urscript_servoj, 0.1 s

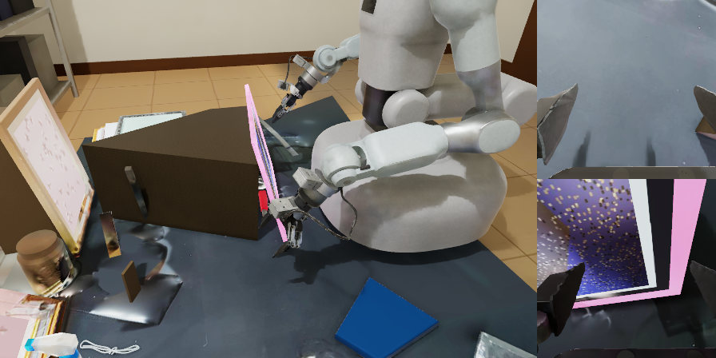R joints -113 70 45 124 43 -28 9, 262 -339 251, 66 -1 -75, -22 -96 -18, 83. L joints 79 -80 -26 -99 -38 34 -19, 406 225 142, 61 -4 -79, 24 -94 23, 92. Camera 548 946 818, -17 -82 -54, -98 20 0
servoj([-1.9772, 1.2265, 0.7801, 2.1627, 0.7422, -0.4928, 0.1487]) # right
rq_move(25) # right
servoj([1.3765, -1.3968, -0.4625, -1.7255, -0.6567, 0.5956, -0.3283]) # left
rq_move(0) # left

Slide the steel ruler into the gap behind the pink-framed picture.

servoj([-1.9588, 1.2323, 0.8601, 2.1416, 0.8471, -0.5770, 0.1823]) # right
rq_move(40) # right
servoj([1.3338, -1.4243, -0.4917, -1.7349, -0.7752, 0.6827, -0.4492]) # left
